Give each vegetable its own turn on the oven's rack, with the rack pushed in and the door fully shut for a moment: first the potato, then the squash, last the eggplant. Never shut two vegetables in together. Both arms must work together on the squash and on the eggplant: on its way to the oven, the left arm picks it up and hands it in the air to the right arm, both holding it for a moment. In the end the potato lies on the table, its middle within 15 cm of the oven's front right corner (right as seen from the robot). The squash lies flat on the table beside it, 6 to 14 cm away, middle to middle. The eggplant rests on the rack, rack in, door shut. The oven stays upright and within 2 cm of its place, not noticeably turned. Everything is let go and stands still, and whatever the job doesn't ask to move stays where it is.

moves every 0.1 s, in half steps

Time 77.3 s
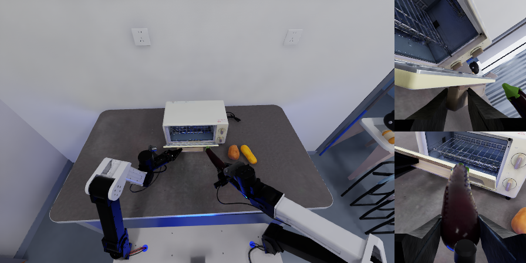C549 R526664341456545578587500549039 L479679374580506559539419455021

L500498504504498500493
hold
hold
L500508496508500506504
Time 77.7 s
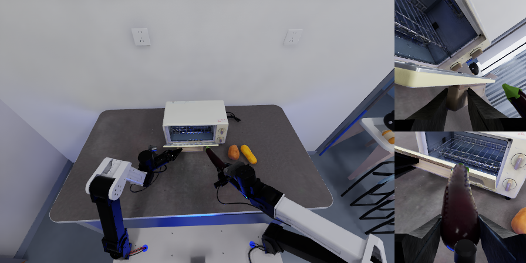C549 R526664341456545578587500549039 L479679374580505560539420454021

L501516488513502511500
L499530478523504521500
L500542470530506528500
L500550472534506530505
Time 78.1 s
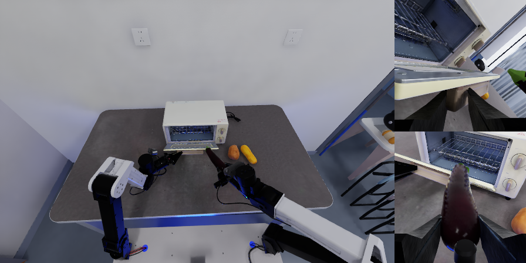C549 R526663341456545578587500549039 L479683371581505559546432443022

L499550476534506530500
L499542484527504526500
L499532490521502521500
L498520496511500515500
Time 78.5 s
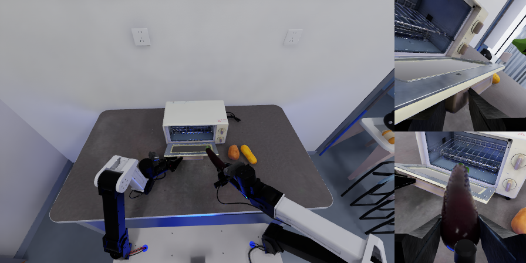C549 R526663341456545578587500549039 L479689368582506557551447432023

L498512498506498508500
L498508500
L498508500
L498508500
L498508500
L498508500
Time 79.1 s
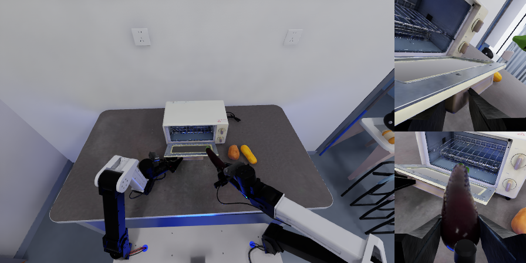C549 R526663341456545578587500549039 L479689367582507557552449431023

L498508502
L498506502
L498506502
L498506502
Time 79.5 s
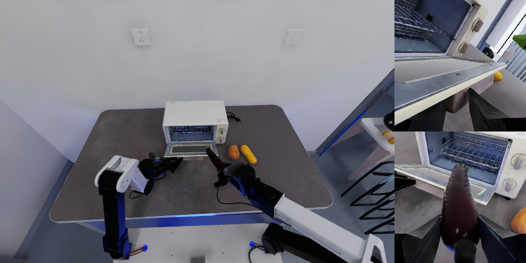C549 R526663341456545578587500549039 L479689367582507557552450431024

L498506502
L498504502
L498504502
L498504502
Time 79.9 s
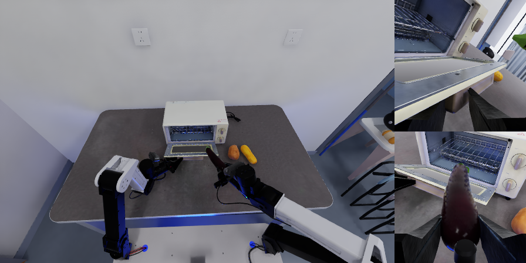C549 R526663341456545578587500549039 L479689367582507557552450431024

L498504502
L498504502
L498504502
R487506525 L498504502
R471510552 L498504502
R451512587 L498504502
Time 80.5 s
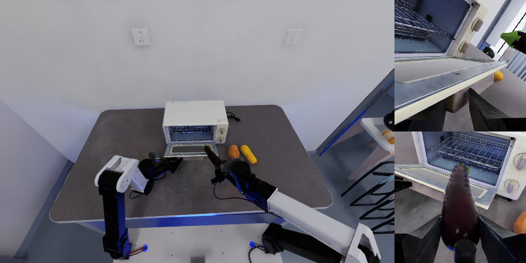C549 R523666348457546578587500548039 L479690367582507557553451431024

R438510611 L498504502
R431512620 L498504502
R433514618 L498504502
R442516601 L498504502
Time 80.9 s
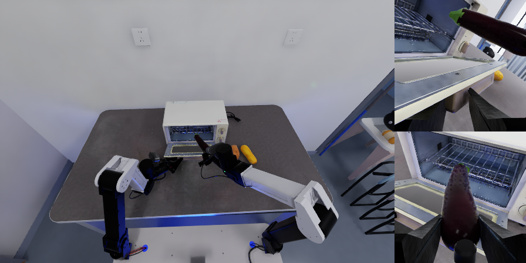C549 R511669370457546578587500548039 L479690367582507557553451430024

R451522585 L498504502
R455528578 L498504502
R458530576 L498504502
R458532576504498500490 L498504502
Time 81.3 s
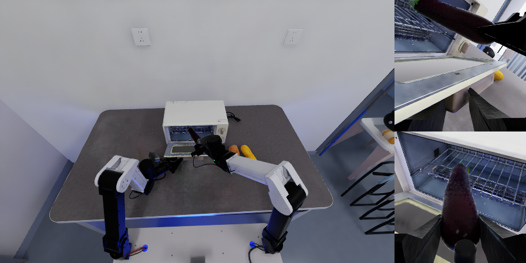C549 R502674385457545578588500548039 L479690367582507557553451430024

R458532576506498502490 L498504502
R457532578508498504490
R457530578510498505490
R457526578510498505490
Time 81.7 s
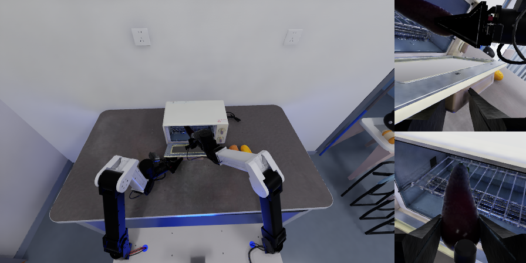C549 R493679400455540580587500549039 L479690367582507557553451430023

R458524576508498502490
R464518566
R471516558
R482522539496498498490
